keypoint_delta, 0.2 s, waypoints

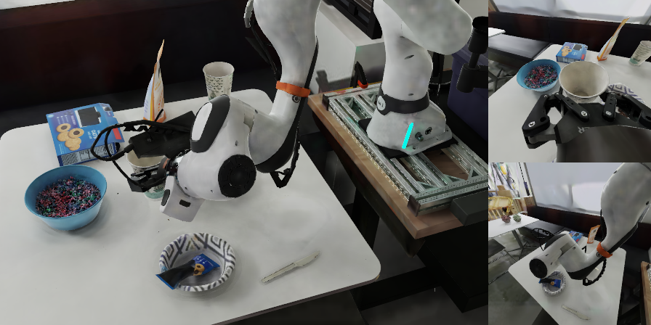R -193 721 841, -55 52 65, 77 1 64, 81. Camera 852, 1 64 77, 100 -1 0

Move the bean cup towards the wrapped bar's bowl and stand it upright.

R490557487505494513501491503
